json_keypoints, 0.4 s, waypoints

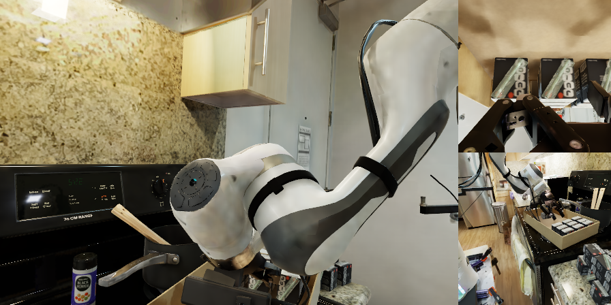R 539 -6 71, 6 -77 -63, 100 9 -1, 57. Camera 330 532 325, 46 -89 0, -89 -46 5
{"arm": {"points": [531.0, 86.5, 146.2, 500.3, -9.7, 70.8, 577.0, -3.0, 70.3]}}

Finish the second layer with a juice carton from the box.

{"arm": {"points": [535.1, 83.7, 151.6, 504.7, -14.0, 78.1, 581.1, -8.0, 78.4]}}
